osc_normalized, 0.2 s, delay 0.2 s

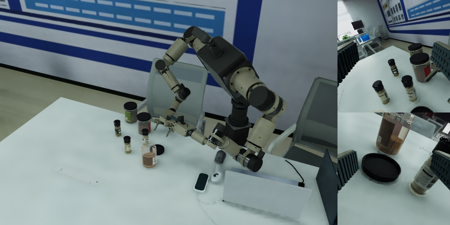R 435 67 73, 65 74 -17, 74 -57 36, 74. L 451 199 280, 40 -92 1, -87 -38 -33, 76. Camera 927 1531 1276, -29 -77 -56, -94 35 0

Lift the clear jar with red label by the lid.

[0.003, -0.136, 0.049, -0.254, -0.249, 0.089, -1.00, 0.000, 0.000, 0.000, 0.000, 0.000, 0.000, -1.00]
